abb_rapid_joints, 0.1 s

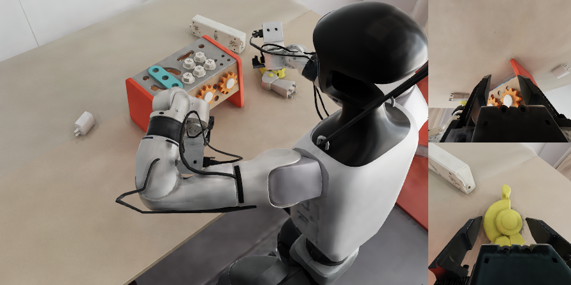R joints -58 -24 20 34 69 36 -68, 429 -211 42, 57 -47 -68, -53 -84 13, 80. L joints -68 76 -42 -19 50 -81 -48, 261 161 101, 35 -10 -93, 58 81 13, 47. Camera -220 415 780, 52 -35 -78, -55 -83 0
T_ROB_R: MoveAbsJ [-57.5,-24.4,19.7,34.3,69.4,36.2,-67.6], vmax, fine, tool0;
T_ROB_R: g_MoveTo 79.7;
T_ROB_L: MoveAbsJ [-68.0,75.6,-42.3,-18.6,49.5,-80.6,-48.3], vmax, fine, tool0;
T_ROB_L: g_MoveTo 47.4;

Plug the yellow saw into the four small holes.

T_ROB_R: MoveAbsJ [-57.6,-23.9,20.5,35.9,68.4,35.0,-66.1], vmax, fine, tool0;
T_ROB_R: g_MoveTo 80.6;
T_ROB_L: g_MoveTo 48.6;
